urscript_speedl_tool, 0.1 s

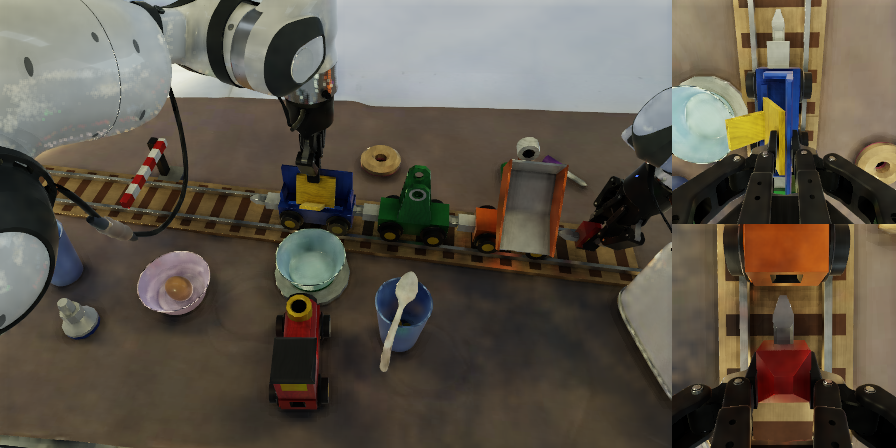R 422 653 498, -30 95 5, 18 0 98, 33. L -52 581 591, -1 100 -3, 18 3 98, 16. Camera 705, -2 77 63, 100 3 0

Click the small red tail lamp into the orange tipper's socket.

speedl(in_tool([0.000, 0.000, 0.000, 0.00, 0.00, 0.00]), a=5) # right
rq_move(255) # right
speedl(in_tool([0.006, 0.002, 0.003, 0.00, 0.00, 0.00]), a=5) # left
rq_move(255) # left
